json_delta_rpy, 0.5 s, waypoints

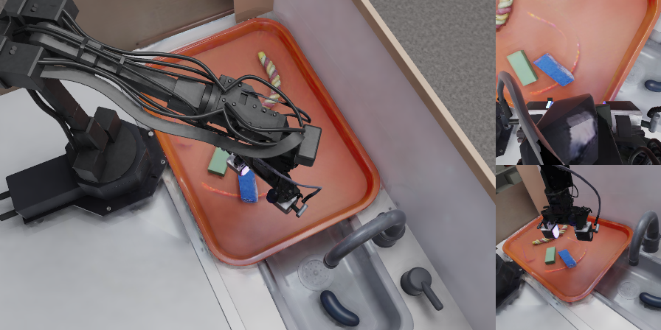R 193 -156 185, -1 1 -100, 41 -91 -1, 50. Camera 68 -390 882, 16 35 -92, 91 -40 0

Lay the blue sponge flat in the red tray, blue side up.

{"arm": {"position": {"x": -7.6, "y": 29.6, "z": -37.8}, "rotation": {"roll": -0.1, "pitch": -0.2, "yaw": 31.8}, "grip": 0.93}}
